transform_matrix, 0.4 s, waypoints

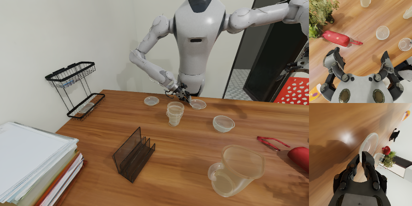R 242 18 31, 9 76 -64, 9 64 77, 6. L 435 413 302, 52 -33 -79, -54 -84 0, 113. Camera 1023 -32 565, -78 -22 -58, -25 97 -4
right matrix: -0.992 0.086 0.095 0.242 0.128 0.638 0.759 0.018 0.005 0.765 -0.644 0.031; gripper: 0.006
left matrix: 0.661 -0.541 0.520 0.435 -0.426 -0.841 -0.332 0.413 0.617 -0.002 -0.787 0.302; gripper: 0.113

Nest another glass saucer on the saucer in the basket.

right matrix: -0.992 0.086 0.096 0.242 0.129 0.639 0.759 0.018 0.004 0.765 -0.645 0.045; gripper: 0.000
left matrix: 0.661 -0.540 0.520 0.435 -0.426 -0.841 -0.332 0.413 0.617 -0.002 -0.787 0.302; gripper: 0.114
